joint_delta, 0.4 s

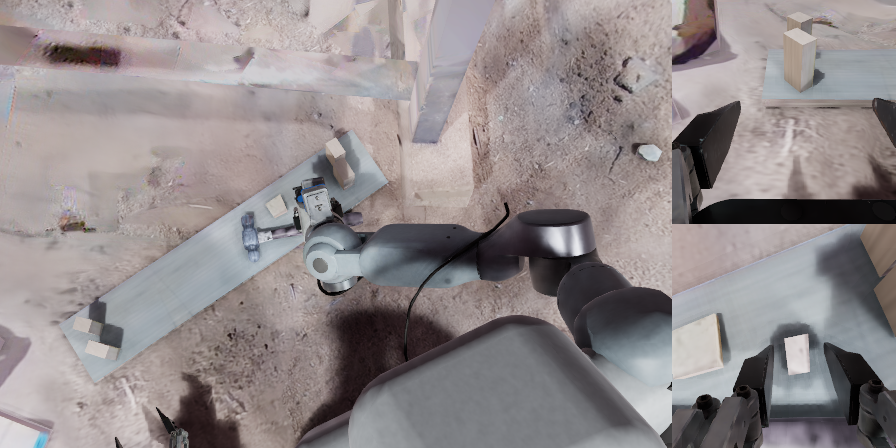R joints -37 76 -45 68 83 -3 57, 470 -46 34, 52 -9 -85, -18 -98 0, 35. L joints 114 -69 -32 -85 -28 -34 -4, 210 404 133, 91 18 -37, 19 -98 0, 83. Camera 113 70 1455, 20 -9 -97, -43 -91 0

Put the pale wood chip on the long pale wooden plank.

R492439510651511482588501 L500500500500500500500499
